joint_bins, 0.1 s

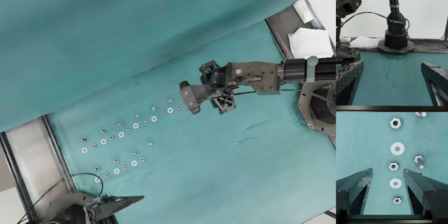R joints -30 16 15 0 56 -29, 200 -112 68, 2 5 -100, 100 -1 2, 33. L joints 1 -57 69 -2 -15 1, 8 183 307, 3 -100 3, -100 -3 1, 62. Camera 136 75 760, 10 -5 -99, -42 -91 0

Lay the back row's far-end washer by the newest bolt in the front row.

124 126 132 127 127 124 137 128 128 128 128 128 128 255
